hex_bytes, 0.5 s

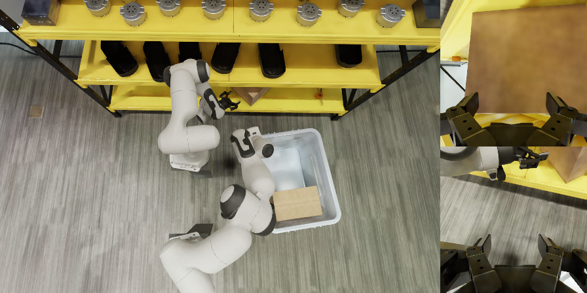R 146 1319 377, -25 85 46, 95 11 30, 61. L 109 1473 713, 74 27 61, -62 -4 78, 85. Camera 1648, 0 97 23, 100 0 0

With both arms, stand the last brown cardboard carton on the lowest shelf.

6768ED6C878678CA2E67670854A71396A801946017
